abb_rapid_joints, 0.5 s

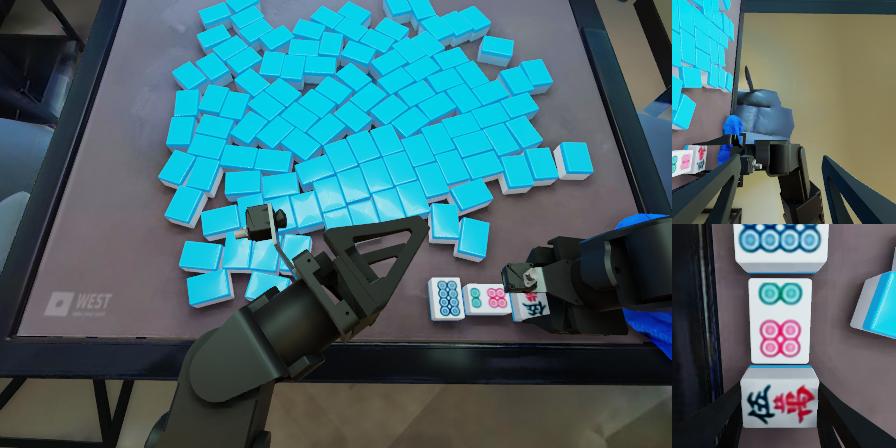R joints -56 24 67 -55 -41 60 53, 501 -133 21, 0 27 -96, 100 -1 0, 50. L joints 20 -8 -9 92 102 20 -43, 518 52 189, 58 -81 1, 0 1 100, 64. Camera 418 111 485, 37 0 -93, -1 -100 -1
T_ROB_R: MoveAbsJ [-56.5,23.9,66.8,-55.5,-41.3,60.1,52.8], vmax, fine, tool0;
T_ROB_R: g_MoveTo 49.8;
T_ROB_L: MoveAbsJ [19.8,-7.7,-9.5,91.8,101.7,20.1,-43.3], vmax, fine, tool0;
T_ROB_L: g_MoveTo 64.3;

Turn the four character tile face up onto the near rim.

T_ROB_R: MoveAbsJ [-56.3,24.0,66.8,-55.6,-41.0,60.0,52.7], vmax, fine, tool0;
T_ROB_R: g_MoveTo 67.0;
T_ROB_L: g_MoveTo 65.2;
